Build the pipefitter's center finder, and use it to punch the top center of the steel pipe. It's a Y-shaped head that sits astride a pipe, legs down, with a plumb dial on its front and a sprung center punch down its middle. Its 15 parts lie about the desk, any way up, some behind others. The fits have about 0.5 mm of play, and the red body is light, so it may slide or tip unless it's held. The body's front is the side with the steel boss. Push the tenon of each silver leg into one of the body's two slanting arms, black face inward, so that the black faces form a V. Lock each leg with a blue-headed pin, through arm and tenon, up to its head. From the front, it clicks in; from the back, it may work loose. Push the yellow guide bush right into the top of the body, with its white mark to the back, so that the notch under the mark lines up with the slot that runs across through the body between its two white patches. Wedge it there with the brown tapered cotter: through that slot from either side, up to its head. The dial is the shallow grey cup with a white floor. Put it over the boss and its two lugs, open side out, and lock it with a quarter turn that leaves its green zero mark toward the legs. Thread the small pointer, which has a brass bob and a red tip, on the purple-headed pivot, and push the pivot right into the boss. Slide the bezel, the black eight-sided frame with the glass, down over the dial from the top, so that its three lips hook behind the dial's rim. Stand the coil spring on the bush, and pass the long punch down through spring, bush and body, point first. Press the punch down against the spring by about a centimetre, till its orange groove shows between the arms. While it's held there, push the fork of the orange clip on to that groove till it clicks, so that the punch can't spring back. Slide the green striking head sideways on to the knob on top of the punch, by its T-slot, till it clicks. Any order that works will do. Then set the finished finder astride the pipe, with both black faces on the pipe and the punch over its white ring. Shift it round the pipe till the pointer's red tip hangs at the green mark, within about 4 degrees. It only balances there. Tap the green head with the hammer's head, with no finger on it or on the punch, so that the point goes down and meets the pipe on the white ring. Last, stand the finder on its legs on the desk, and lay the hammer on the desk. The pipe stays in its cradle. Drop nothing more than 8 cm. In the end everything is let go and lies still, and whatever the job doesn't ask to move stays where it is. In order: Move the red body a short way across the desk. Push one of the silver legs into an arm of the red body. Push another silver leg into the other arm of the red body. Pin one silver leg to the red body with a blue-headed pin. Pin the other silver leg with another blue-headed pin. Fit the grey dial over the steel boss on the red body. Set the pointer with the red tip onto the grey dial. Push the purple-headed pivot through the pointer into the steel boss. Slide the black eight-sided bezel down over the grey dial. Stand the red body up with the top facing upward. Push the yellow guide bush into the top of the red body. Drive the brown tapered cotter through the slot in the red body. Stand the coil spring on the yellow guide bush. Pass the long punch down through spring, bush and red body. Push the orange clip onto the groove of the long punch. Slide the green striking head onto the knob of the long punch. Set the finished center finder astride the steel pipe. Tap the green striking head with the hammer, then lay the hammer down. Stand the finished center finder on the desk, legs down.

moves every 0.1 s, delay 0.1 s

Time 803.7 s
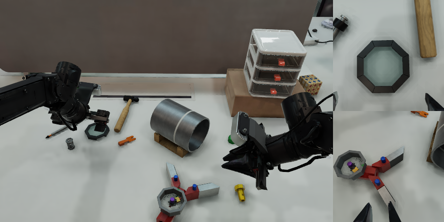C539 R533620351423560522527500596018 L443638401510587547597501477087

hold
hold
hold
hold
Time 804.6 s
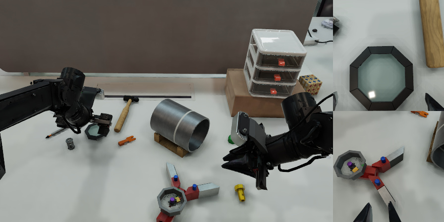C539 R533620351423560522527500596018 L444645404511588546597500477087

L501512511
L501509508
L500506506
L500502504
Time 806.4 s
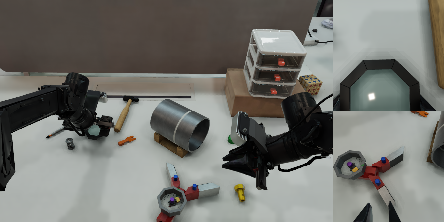C539 R533620351423560522527500596018 L445650408511587548598500478072

L499492500
L502484493
L505476487501502500490
L509473474501504500490
L514475464501505500490
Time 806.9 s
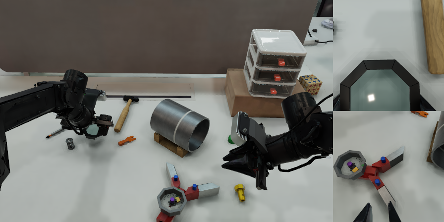C539 R533620351423560522527500596018 L445645403511588546597500478072

L518479455501506499490
L521481450502507499490
L523483448502508499490
L525484449502509500490
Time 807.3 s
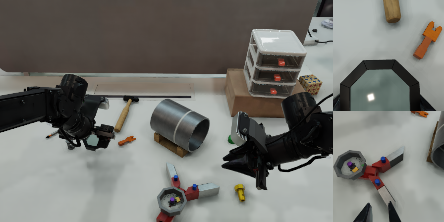C539 R533620351423560522527500596018 L452638384514588544596500470072

L527486449502509500490
L528487449502508500490
L531489450502508499490
L533491451501508499490
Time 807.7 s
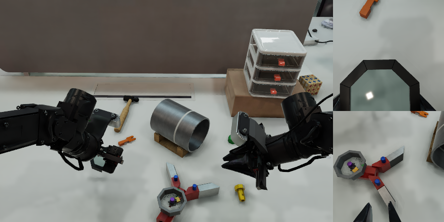C539 R533620351423560522527500596018 L462634362519588543591500459072

L536494453501508499490
L538496454501508499490
L540498457500508499490
L542499461500508499490
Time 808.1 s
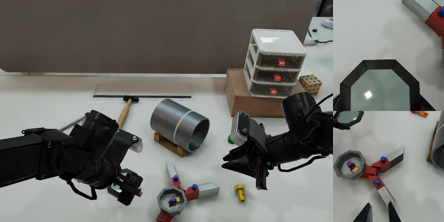C539 R533620351423560522527500596018 L477632343525588541585500447072

L539503468500507499490
L536507474500506500490
L529511485501504500490
L523515492501503500490
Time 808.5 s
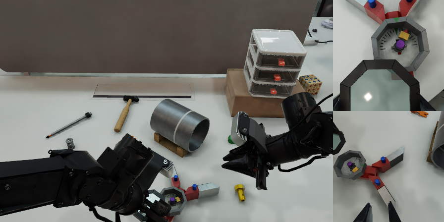C539 R533620351423560522527500596018 L492633330530588537578500438072

L513512499
L505510503
L502505504
L501502503
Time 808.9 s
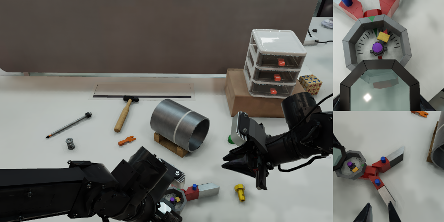C539 R533620351423560522527500596018 L496638329531588537577500436072

L501500503
L501501502
L501501502
L501501502
hold
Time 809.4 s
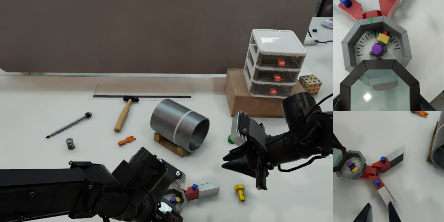C539 R533620351423560522527500596018 L497638329531587537577500436072

hold
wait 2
L500500504
L501500507
L502501507
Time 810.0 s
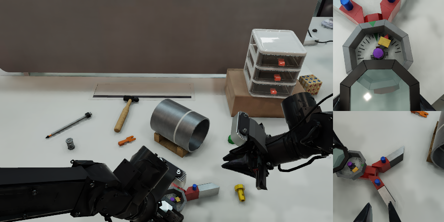C539 R533620351423560522527500596018 L497638330531587538577500436072

L503501505
L503501503
L503501502
L504501500
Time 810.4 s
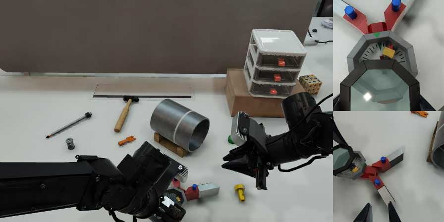C539 R533620351423560522527500596018 L498638333531587538578500437072

L505501498
L504501497
L503501497
L502501496
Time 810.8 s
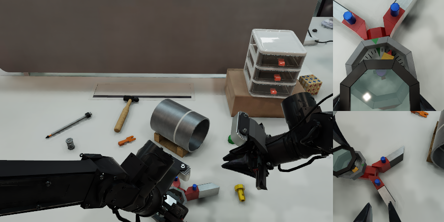C539 R533620351423560522527500596018 L499638334531587538578500437072

L501501496
L501501497
L501501497
L501501497
L500501497
L500501497
L500501498
L500501498
L500501498
L500501498
L500501498
L500500497
L500500495
L501501496499496500490
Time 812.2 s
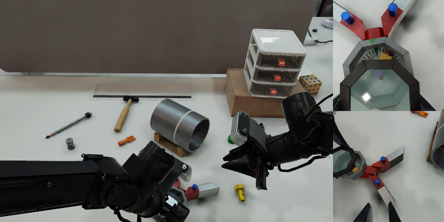C539 R533620351423560522527500596018 L500638333531587538578501437072

L502501499499492499490
L503501501500490499490
L503501502500489500490
L503500503500488500490
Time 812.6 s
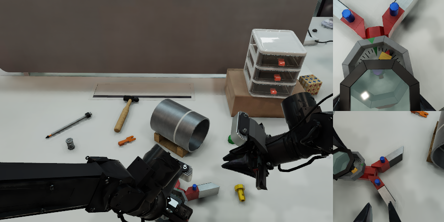C539 R533620351423560522527500596018 L501638332527587540583500444072

L503500504500488500490
L502501507500492499490
L502501509500496499490
L502500509
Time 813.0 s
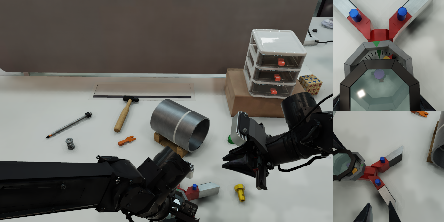C539 R533620351423560522527500596018 L502638333523588542588500453072

L502500508501501499490
L502501509501503500490
L503501509501504500490
L504501510501503499490
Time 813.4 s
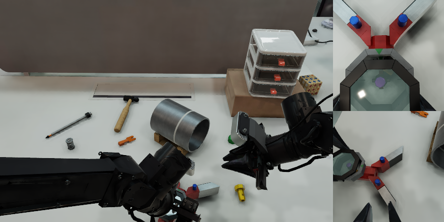C539 R533620351423560522527500596018 L503638335524588542588500452072

L504501510
L503501508
L503501507
L503501507
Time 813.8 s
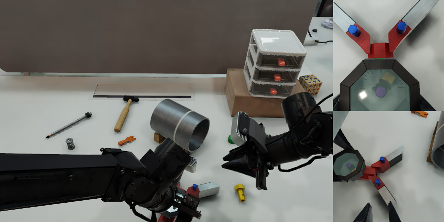C539 R533620351423560522527500596018 L504638337525588541587499450072

L502501506
L501501504
L500501504
L500501504
L501501503
L501500503
L501500503
L500501503
L501500501
L502500498500501500490
L501500499500500500514
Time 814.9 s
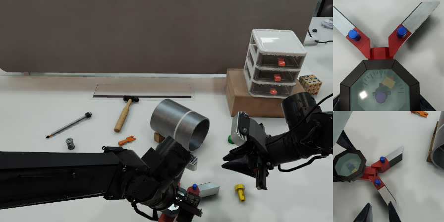C539 R533620351423560522527500596018 L504638338525587541587499450072

L500500500500500500511
L500500500500500500509
L499496502
L499496503
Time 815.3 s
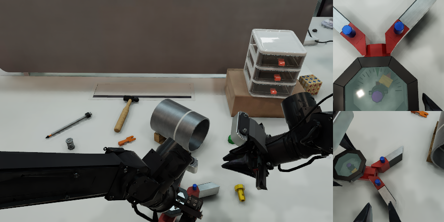C539 R533620351423560522527500596018 L504639337525588539586498449081

L499496503
R505500491 L498493502
R509500483500501500500 L497491501
R513500467 L496487497
R515501457 L494484494
R515501452 L493480490
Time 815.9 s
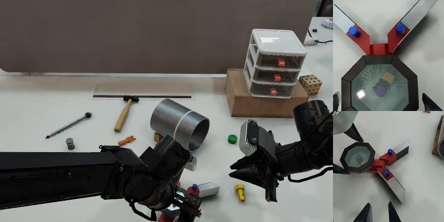C539 R537619342423560523529499596018 L503636336525588540586498449082

R514502451498499500500 L491479487
R511503460 L488496480501498501500
R507503469 L486515475501496501500
R502503483 L489520479501496500466
